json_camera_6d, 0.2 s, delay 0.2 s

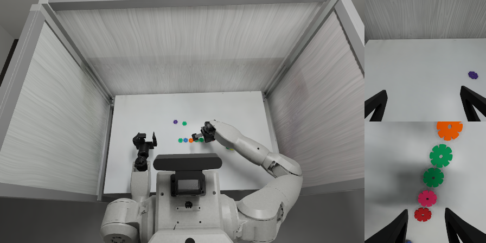R 161 106 1316, -2 39 92, -30 -88 36, 45. L -218 76 1223, 0 -73 69, 100 -3 -3, 89. Camera 1313, -2 -39 -92
{"right": {"position": [0.161, 0.106, 1.316], "rotation": [-0.954, 0.269, -0.130, -0.298, -0.882, 0.365], "gripper": 0.045}, "left": {"position": [-0.218, 0.076, 1.223], "rotation": [-0.038, -0.687, -0.725, 0.999, -0.028, -0.026], "gripper": 0.089}}

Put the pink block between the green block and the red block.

{"right": {"position": [0.175, 0.080, 1.272], "rotation": [-0.953, 0.244, -0.179, -0.284, -0.926, 0.248], "gripper": 0.046}, "left": {"position": [-0.218, 0.076, 1.223], "rotation": [-0.038, -0.687, -0.725, 0.999, -0.028, -0.026], "gripper": 0.089}}
